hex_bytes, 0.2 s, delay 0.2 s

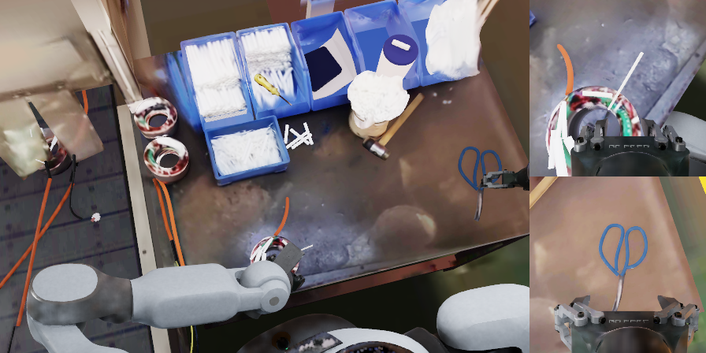R 567 1132 377, 0 98 17, 100 1 -6, 101. L 63 1232 199, 23 94 27, 77 0 -64, 51. Camera 1253, 0 94 34, 100 0 0

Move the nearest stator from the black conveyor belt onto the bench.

80080080080080080000782D7FC6DC8038008017E1
